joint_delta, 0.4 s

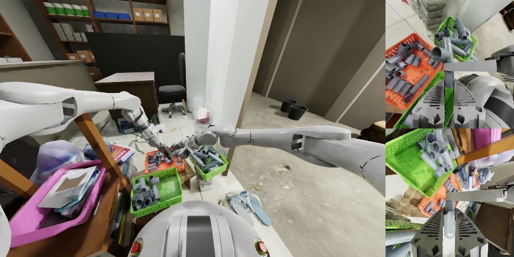R joints 21 -36 -95 -101 -22 -6 33, 574 135 228, 39 60 -70, 28 65 71, 36. L joints -47 43 115 -68 -91 62 -36, 535 169 228, -5 -44 -90, -50 -77 40, 28. Base. Camera 39 23 759, 84 0 -54, 0 -100 0

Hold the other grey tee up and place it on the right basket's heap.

R500500500500500500500464 L514474468545377566631472 B500500500
